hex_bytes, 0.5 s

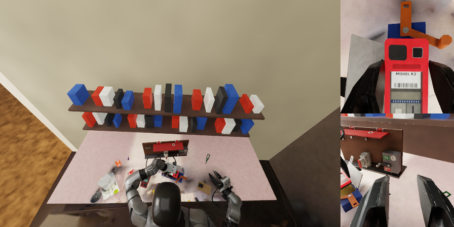R 290 838 293, -50 7 86, 87 1 50, 29. L 53 954 334, 64 76 -7, -29 15 -95, 47. Camera 1021, 2 72 70, 100 -3 0

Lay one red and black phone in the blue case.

8008008008008008009D57B681384F8017F37EF8E0
